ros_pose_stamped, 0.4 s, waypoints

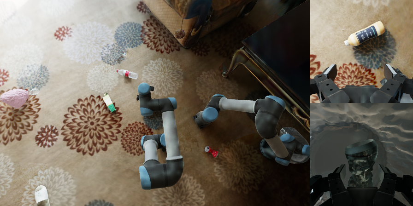R -507 -602 54, 17 1 -99, 98 5 17, 58. L 326 209 329, 1 -2 -100, -67 -74 1, 85. Camera -12 331 1455, 26 -15 -96, -50 -87 0
right_pose: {position: {x: -0.5073, y: -0.6020, z: 0.0539}, orientation: {x: 0.688, y: 0.721, z: 0.060, w: 0.058}}
right_gripper: {position: 0.0582}
left_pose: {position: {x: 0.3262, y: 0.2091, z: 0.3286}, orientation: {x: 0.934, y: -0.357, z: 0.006, w: 0.006}}
left_gripper: {position: 0.0849}

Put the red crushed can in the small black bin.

right_pose: {position: {x: -0.5186, y: -0.6058, z: 0.1596}, orientation: {x: 0.689, y: 0.723, z: 0.034, w: 0.032}}
right_gripper: {position: 0.0583}
left_pose: {position: {x: 0.3262, y: 0.2091, z: 0.3285}, orientation: {x: 0.934, y: -0.357, z: 0.006, w: 0.006}}
